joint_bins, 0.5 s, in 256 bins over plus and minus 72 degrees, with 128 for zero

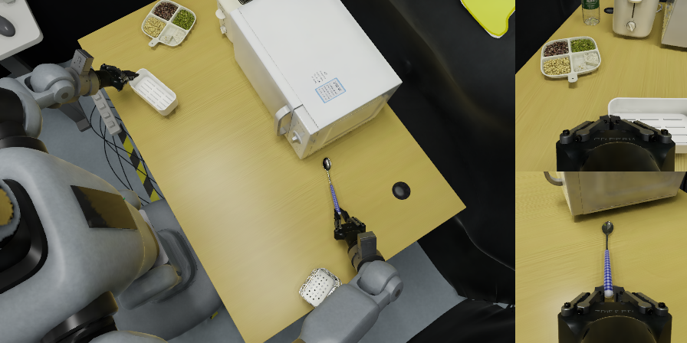R joints -33 56 -13 55 8 -3 -59, 553 -176 10, 22 67 -70, 95 -32 0, 14. L joints 134 -69 -65 -119 -46 25 -3, 215 513 80, 64 23 -73, 33 -94 -1, 2. Camera 257 -193 1120, 12 22 -97, 87 -50 0

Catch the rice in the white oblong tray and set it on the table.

128 128 128 128 128 128 128 0 129 129 129 128 126 127 127 0
